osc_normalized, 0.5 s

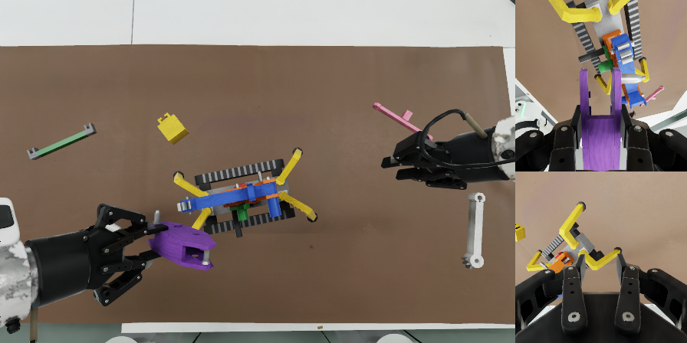R 524 -263 253, -2 43 -90, -50 -79 -37, 42. L 401 158 314, 11 -58 -81, 97 -11 21, 38. Camera 462 0 748, 11 0 -99, 0 -100 0

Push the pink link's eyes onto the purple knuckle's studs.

[0.244, -0.237, -0.158, -0.111, 0.001, -0.064, 0.04, 0.099, 0.109, -0.025, 0.029, 0.039, 0.291, 0.99]
